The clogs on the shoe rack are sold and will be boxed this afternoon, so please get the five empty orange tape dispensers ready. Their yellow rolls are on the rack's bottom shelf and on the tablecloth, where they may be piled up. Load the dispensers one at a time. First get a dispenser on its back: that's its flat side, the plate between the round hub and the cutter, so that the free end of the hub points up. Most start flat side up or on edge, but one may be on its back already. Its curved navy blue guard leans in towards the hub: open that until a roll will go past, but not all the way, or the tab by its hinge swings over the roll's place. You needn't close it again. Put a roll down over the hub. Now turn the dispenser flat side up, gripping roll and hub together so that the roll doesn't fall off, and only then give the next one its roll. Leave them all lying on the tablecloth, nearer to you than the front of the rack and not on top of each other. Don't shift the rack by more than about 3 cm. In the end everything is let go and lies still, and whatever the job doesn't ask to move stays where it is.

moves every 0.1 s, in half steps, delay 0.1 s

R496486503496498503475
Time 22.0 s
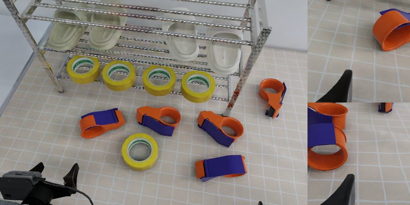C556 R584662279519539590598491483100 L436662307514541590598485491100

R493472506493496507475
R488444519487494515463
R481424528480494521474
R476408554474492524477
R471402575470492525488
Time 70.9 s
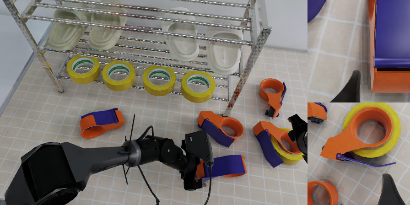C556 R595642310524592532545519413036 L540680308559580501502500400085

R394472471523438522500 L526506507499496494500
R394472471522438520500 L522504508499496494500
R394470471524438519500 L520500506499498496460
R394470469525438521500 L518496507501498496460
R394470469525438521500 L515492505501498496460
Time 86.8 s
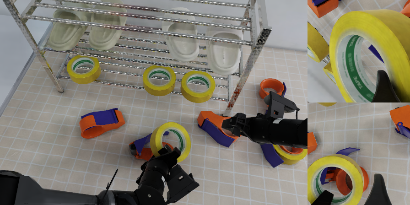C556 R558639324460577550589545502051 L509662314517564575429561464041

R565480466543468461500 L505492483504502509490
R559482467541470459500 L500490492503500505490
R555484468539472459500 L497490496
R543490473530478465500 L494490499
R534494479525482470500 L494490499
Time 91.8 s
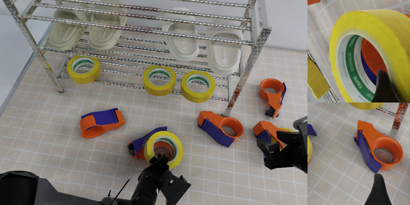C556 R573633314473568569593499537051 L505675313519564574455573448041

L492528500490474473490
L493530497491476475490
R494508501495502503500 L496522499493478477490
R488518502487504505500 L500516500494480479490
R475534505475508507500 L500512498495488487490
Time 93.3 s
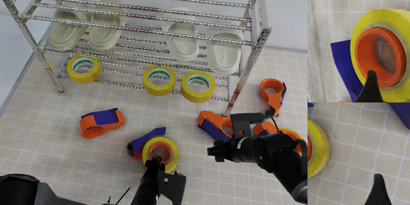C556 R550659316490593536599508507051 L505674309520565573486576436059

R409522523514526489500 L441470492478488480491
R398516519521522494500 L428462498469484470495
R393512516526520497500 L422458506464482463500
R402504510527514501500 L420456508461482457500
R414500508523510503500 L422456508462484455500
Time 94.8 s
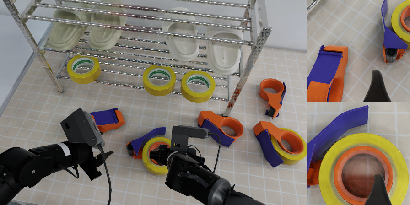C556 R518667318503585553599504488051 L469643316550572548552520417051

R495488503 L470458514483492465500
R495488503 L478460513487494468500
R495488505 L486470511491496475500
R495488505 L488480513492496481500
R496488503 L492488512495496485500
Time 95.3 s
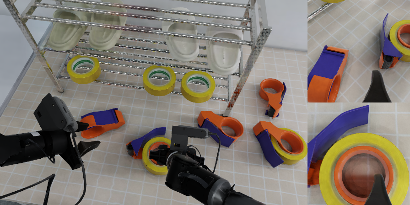C556 R518667318503585553599504488051 L463633317561565546558503419051

R496490503 L492492512496496489500
R496490503 L497498513496498491500
R496490503 L498502511496498493500
R496490503 L500504510497498495500
R496490503 L500504510497496495500
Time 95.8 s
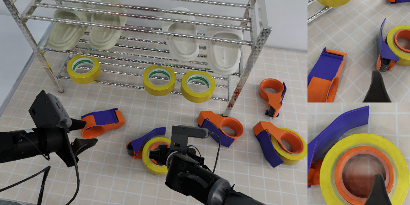C556 R518667318503585553599504488051 L462632317563563545558501418051

R496490503 L500504510497496496500
R498492502 L500504510497496496500
R500494502 L500504510497496496500
L498506511497496495500
L500506510497496495500
L500506510497496496500
L500506510497496496500
L498506511497496496500
L498506511497496496500
L498506511497496496500
R503514504 L498506511497496496500
R506528507500498498500 L500506510497496496500
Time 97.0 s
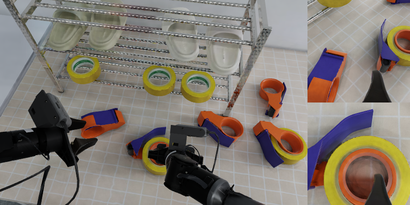C556 R517666319502584555599505489051 L462632317563563545558501418051

R507550513 L500506508
R509568514499494496500 L500504508
R507568515 L499504506
R505562515 L499504506
R504550511 L499504506
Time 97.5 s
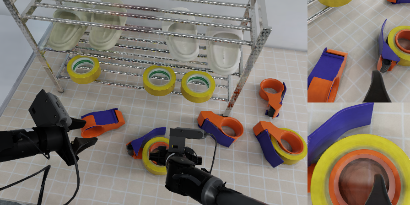C556 R518676322503583555600502491051 L462632318563563545558500419051

R504542509 L499504506
R505534505 L499504506
R505530503 L501504504
R507526503496500501460
R507524503496500501460
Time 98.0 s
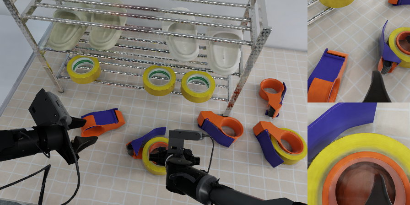C556 R518681323503583556600503492036 L462632319563563546559500419051

R506518501496500499465
R504518499496500501470
R504518497496500501471
R504518497496500501471
R500500502498500502490
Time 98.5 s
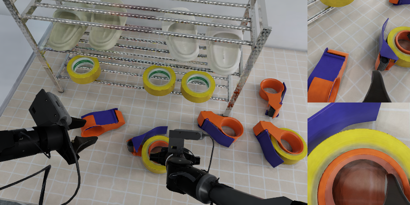C556 R518681324503583556600502492030 L462632318563563546559500420051

R499482506500500502490
R498464509503500504490
R496444511503502505490
R496414509506502511490
R496388509508500517490
R498376498505498536490
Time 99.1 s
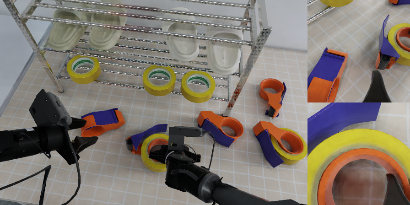C556 R518673324501583556600504493030 L462632318563563546559499419051

R500374490503496553490
R501382485503496565490
R497390486504494571490
R496402491507496566490
R497406496511498563490
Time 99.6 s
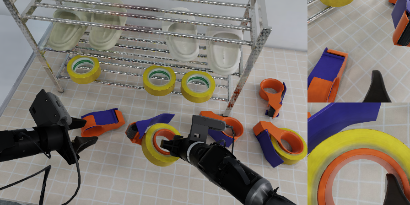C556 R520654319472580552592538492030 L462632318563563546559499419051

R500412500512500557490
R505416503513502552490
R504418501511502551490 L513494495501506496506
R506420499509502551490 L526490488502512491506
R507416494507502556490 L554480477503524485500
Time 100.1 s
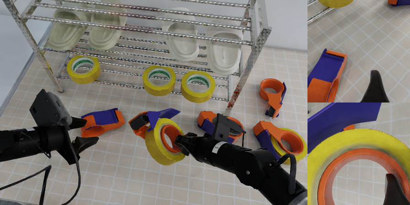C556 R521644316446567551575566492030 L464632318565561545558498419056

R506412489504502558490 L576474464504534481500
R505406485505500562490 L601464453507542474500
R505400483506498566490 L614456448510548467500
R503406487508498558490 L619450445511550465500
R504414489509500551490 L618446449513548465500
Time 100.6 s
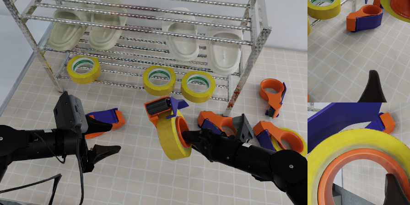C556 R523631314425543551545589491030 L484625309586545524531492405056

R502428491508500539490 L599454457510540469500
R505440493508500531490 L581460465509532474500
R503450495509500523490 L557466478509524482500
R503456495508500519490 L541470483509518486500
R501464496507500513490 L528474488510512490500
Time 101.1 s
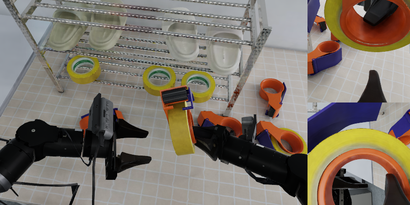C556 R524624313419530551530595492030 L501619302595530505508491401056

R501468496506500511490 L520480490509508492500
R502474500506500507490 L511484496507506494500
R502480502505502505490 L506486499505504497500
R502478502506502507490 L502488500505502497500
R500478502506502507490 L502488498505502497500
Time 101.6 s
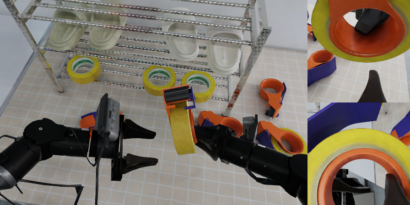C556 R524624313419529551529595492030 L503619301596527502505492400056

R500478502506502507490 L502488498505502497500
R502476502506502507490 L502490498
R500476502506502507490 L502490498
R500476502506502507490 L500492498
R500476502506502507490 L500492498
R502476502506502507490 L500492498
R500476502506502507490 L500492498
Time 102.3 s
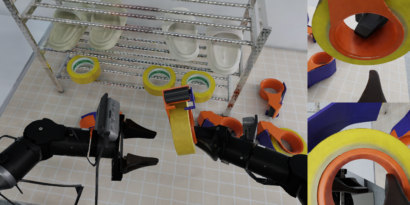C556 R524624313419529551529595493030 L503618301596526502505492400056

R500478502505502505490 L500492498
R502480502505500505490 L500492498
R502480502503500505490 L500492498
R502480500505500505490 L500492498
R500480500503500505490 L500492498
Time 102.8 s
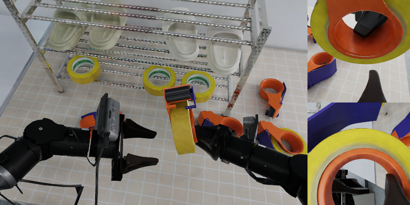C556 R524624313419528552529595493030 L503618301596526502504493400056

R500480498503500505490 L500494498
R500480498503500505490 L500496498
R500480498503500505490 L500496498
R500480500503500505490 L500496498
R500480498503500505490
R500480498503500505490
R500480500503500505490
R498482500503500505490
R498482500503500505490
R500482500503500505490
R500482500
R500482498
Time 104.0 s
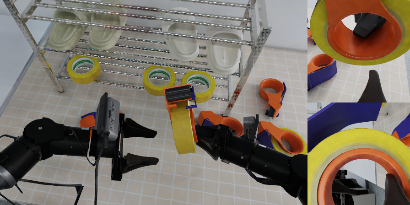C556 R524624313419528552528596493030 L503617301597526502504494400056

R498482498
R498482500
R498484500
R500484498
R500482500
R498484498 L510500500505500503500
R498484498 L520500500511498506500
R500484500 L539500502520496510500
R500484500 L553502508527494513500
R498484498 L557504511523492512500
R498484498 L556510515514492509500
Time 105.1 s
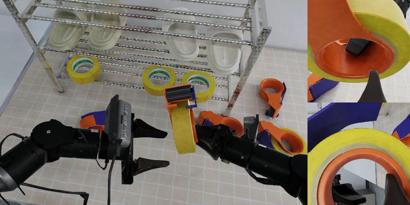C556 R524624313419528552528596493030 L511614300596528505503508400056

R498484498 L548514515506494507500
R500484498 L539512512501496504500
R500484498 L531512510
R500486500 L526512509
R500488500 L518510507500496502460
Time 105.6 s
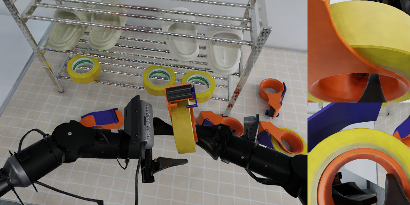C556 R524623313419527552528596493030 L519615301595530507504511401056

R500488500 L510508508500496502460
R500488500 L506508507500498502460
R500492502 L503508505503498504469
R500492502 L504508507505498503470
R500492502 L504508507505498503470
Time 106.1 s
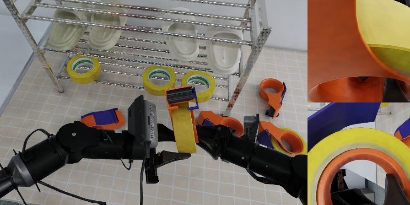C556 R524622312418527551529596496030 L520615300595530507505508400030

R501494504 L504508507505498503490
R501494504 L504508507505498503490
R501494504 L504508507505498503490
R501494504497502505490 L504508509505498503490
R501494504497502505490 L502508510505498503490
R502502502496502503525 L502500508506498501490
R502510502494502501525 L504492507506498499490
R508514498494502499518 L504486507505498497490
R513528495494500493500 L501476504505498495490
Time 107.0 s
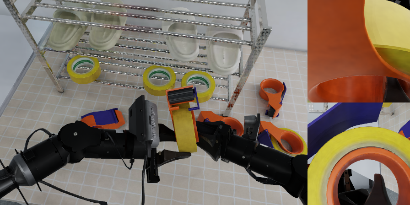C556 R524621313418525552525597494053 L520616301595530508506508400029

R526530488494498491500 L496470501507500493490
R536530484492498489500 L492468500506500491490
R547522480494498489500 L486470501507500493490
R555514478494498491500 L480474502507500493490
R557540500489502476486 L473492510510498500490
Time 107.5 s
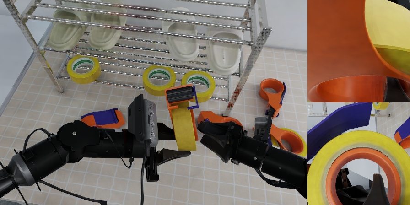C556 R532620311419526553526596492053 L519615302595529509506510401029

R557568521484508460486 L469512517516498509490
R565590538480512445493 L452536532527494521490
R578604549477518437500 L436556544535492532490
R587608556478522431500 L415570554539490543490
R589606555478522431500 L402578561543490550490
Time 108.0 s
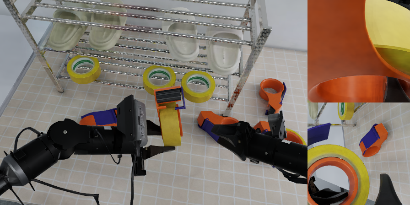C556 R544631316435555553552582479040 L509625309589542518508525403029

R589604555480520431500 L390576560542492555490
R589600555480520431500 L381574555540492557490
R587596556480518431500 L373566549538492557490
R587592558482518430500 L367562546536492558490
R587590556482516432500 L361556539531494559490
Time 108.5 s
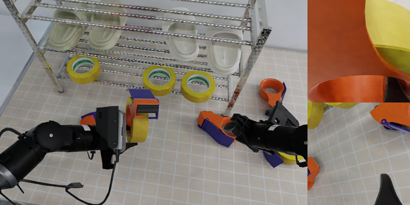C556 R559648326473584548577548459040 L485642319565568534496548413029

R585586554482516434500 L358550535529494559490
R571572547486512442500 L355546530525492560490
R559560541490508451500 L355542528521492563490
R544546528492504463500 L351540522517490562490
R533536520494500471500 L349536521515490562490
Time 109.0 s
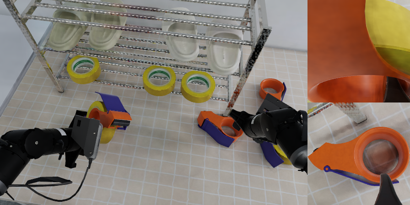C556 R572660335508591540583516446040 L455654324530584545475553419029

R523528514495498476500 L347536513509492562490
R517524511496496480500 L349534509505492562490
R512520508495496487500 L349530499500494561490
R509518504496494489500 L347530493496496562490
R507516503496494491500 L358530486492498559490
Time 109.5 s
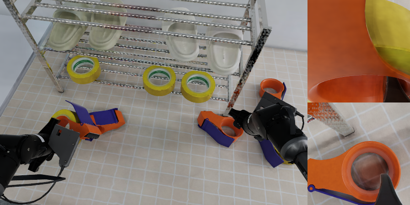C556 R574662336515591539583510445040 L424663322490590543460536416029

R506516501496494491500 L372530482489500553490
R506516501496494493500 L396534483489500543490
R506518501496494493500 L418538486491502535490
R504516501496494493500 L442540494495502524490
R504516501496494493500 L459540498497502515490
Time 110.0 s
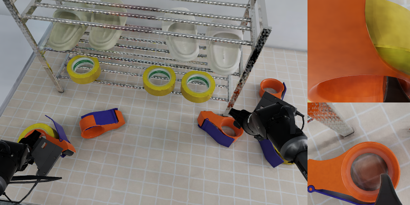C556 R575662336515591539583509445040 L404672316465588533452513413029

R504518501496494493500 L475538499498500509490
R504516501496494493500 L485536497
R504516501496494493500 L493534495500500502490
R504516501496494493500 L497530496500500502490
R504518501496494493500 L499526496500500500490
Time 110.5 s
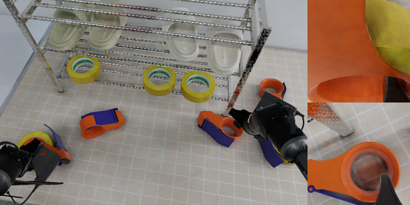C556 R575662336516591539583509445040 L401680314462588529451507413029

R504518501496494493500 L500522498
R504514501498494492500 L500514502
R504512501498494492500 L500510502
R504512501499494494500 L502510498498502500529
R502512500499494494500 L501508496498502498529
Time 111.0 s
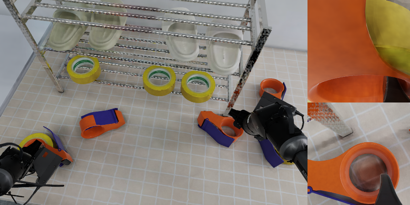C556 R575662337516591538583508445040 L401681315461587530452509413033

R502512500499496494500 L501508496498502498523
R502512500499496494500 L501508496498502500505
R502512502499496494500 L501508496
R502512500497494495500 L501508496
R502512500497494495500 L499488494
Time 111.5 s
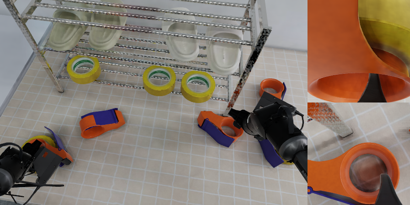C556 R575662337517591538583508445040 L401681315461587530452509413056

R502512500497496496500 L499470494500500502500
R502512500497496496500 L506436489
R502512500497496496500 L514414479
R502512500497496496500 L528392470496500499494
R502512500497496496500 L537380462493502497494
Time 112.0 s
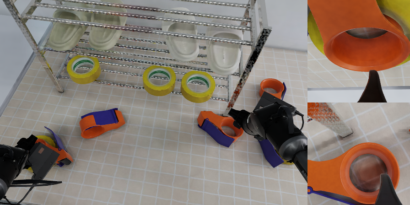C556 R575662337517591538583508445040 L402667314460586533451511413054

R504512501497496495500 L537392462493502497500
R504512501499496494500 L531410463493500497500
R502510500499496496500 L520440469
R502508500 L514456477
R502508500 L509472482
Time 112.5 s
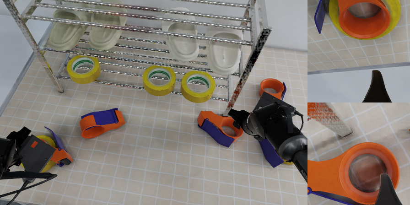C556 R575663337517591538583508445040 L408648308462587531451509413051

R502508500 L507480486
R502508500 L504490491
R502506502 L501496494
R500504502
R498502502
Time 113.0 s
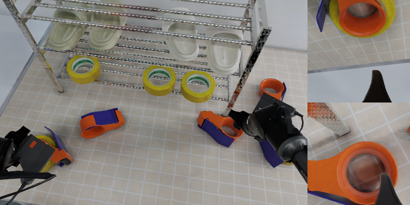C556 R575663336517591538584507445040 L409645307462587531450509414051

R498502502
hold
hold
hold
hold
hold
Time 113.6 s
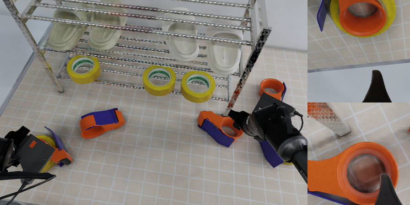C556 R575664336518591538584506446040 L409645307462587531451510413051

hold
hold
R501516504 L497498515506502501485
R500530508 L496496529513502503485
R501550514502502498500 L498486558527504505492
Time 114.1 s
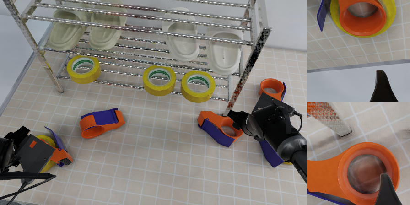C556 R575666337518591538585506447040 L410645308462587533451511414037

R499562516 L497480584540506506500
R501558516502506500500 L510468606552512506500
R501552514 L520460618560518504500
R502538510 L539454621561524500500
R504532507 L554450615560530496500
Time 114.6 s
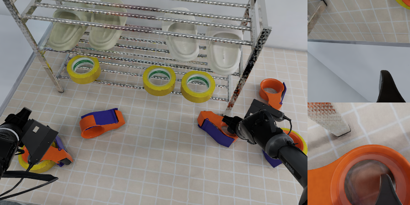C556 R575678340519591538585504447040 L412637328464568564444540427036

R503524505 L574448603557536490500
R503520504 L586448592554540487500
R504514501502504502460 L603450575550544484500
R504510501502504502460 L613454562545548481500
R504506501500504502476 L625460542538554478500
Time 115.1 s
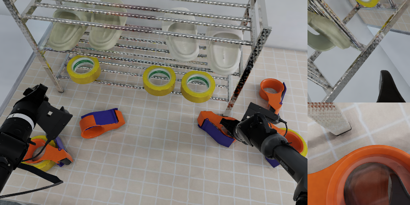C556 R575681341519590539585505447015 L428626346490539591435567464036

R505506497498504502487 L632464528534558475500
R504506497498504502487 L636470507527560474500
R504506497498506502487 L637474492521562471500
R502482502501506504490 L636482474513564473500
R501458504503506505490 L637488460508566472500
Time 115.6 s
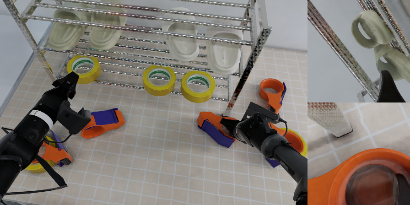C556 R575681341519590539585505448014 L454618348533518593443582504036

R494428499502508510490 L631496442503566473500
R489400496503508514490 L625500431498566472500
R462386483501512533490 L612504420493566475500
R437388472498514549490 L604508411489566476500
R417402464494516560490 L583510416488558480500
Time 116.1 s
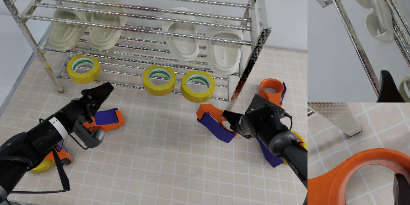C556 R569667339508592537581516444014 L479616335572507569466590526036

R408412462491516567490 L566512425487550484500
R409416464491514567490 L546512444487536488500
R407414464492514569490 L532512457490526492500
R406414462492516569490 L522512469491518494500
R406414462492516569490 L516512476491514496500
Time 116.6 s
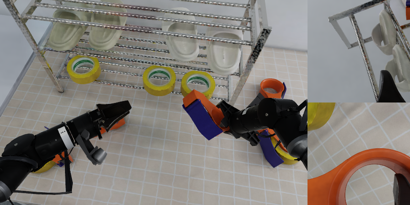C556 R550654331470590531561543434014 L488616324587504550480594528036

R404412463492516569490 L511512483493510497500
R404412461492516569490 L506512491494508499500
R404412463492516569490 L505512495496506499500
R405408465492516571490 L503510495496504499500
R405406465492514571490 L502508498
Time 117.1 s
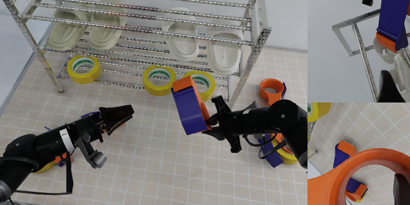C556 R532640325437571531530559425014 L489616323588504546481594527036

R405404465494514571490 L502508498
R408404468494514569490 L502508498
R412404469495514566490 L502508498
R430414476498512558490 L502508498
R445424479500512547490 L502508498
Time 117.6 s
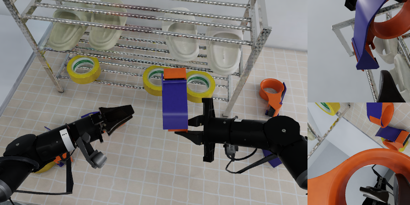C556 R513627318416542534497559419014 L489616323588504546481594527036

R462438485501510536490 L502506498
R473446489502506528490 L500504500
R484456491502504522490
R488460492501502516490
R493464493502502512490
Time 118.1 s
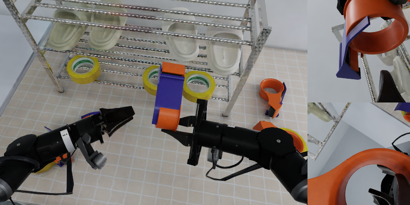C556 R508622317412529538484556419014 L489617322589504545482595527036

R497468495504502509490
R499468494504502509490
R499470494504500509490
R497470495504500507490
R499470494506500507490
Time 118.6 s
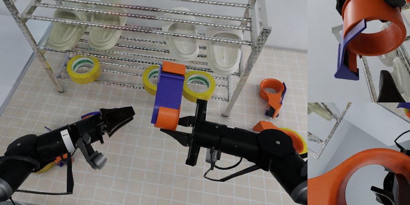C556 R507621317412529539482556419014 L490617322589504545482595527036

R499472494506500507490
R499472494506498507490
R499472494504498507490
R499470494504500507490
R499470494504500507490
R499470494504500507490
R499470494504498507490
R499470494504500507490 L506500501500498498500
R499470494504500507490 L513500503501494496500
